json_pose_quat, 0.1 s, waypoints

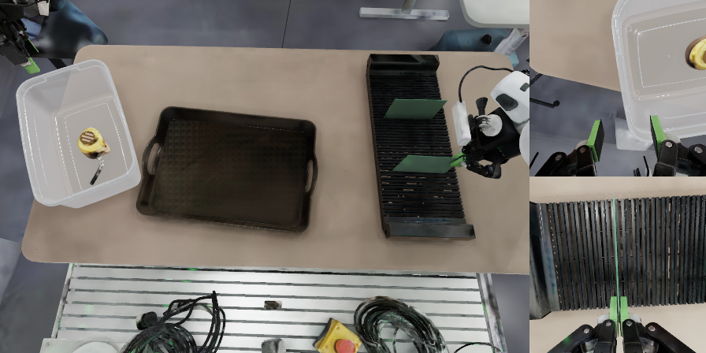R 456 -378 106, 3 21 -98, 100 -1 3, 2. L 652 556 152, -13 -6 -99, -91 -40 14, 56. Camera 150 18 759, 37 1 -93, 3 -100 0
{"right": {"position": [0.456, -0.378, 0.106], "rotation": [0.063, -0.704, -0.702, -0.087], "gripper": 0.002}, "left": {"position": [0.652, 0.556, 0.152], "rotation": [0.061, 0.835, -0.545, -0.039], "gripper": 0.056}}

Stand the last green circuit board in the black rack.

{"right": {"position": [0.462, -0.377, 0.100], "rotation": [0.067, -0.706, -0.700, -0.089], "gripper": 0.000}, "left": {"position": [0.652, 0.556, 0.153], "rotation": [0.059, 0.837, -0.543, -0.039], "gripper": 0.057}}
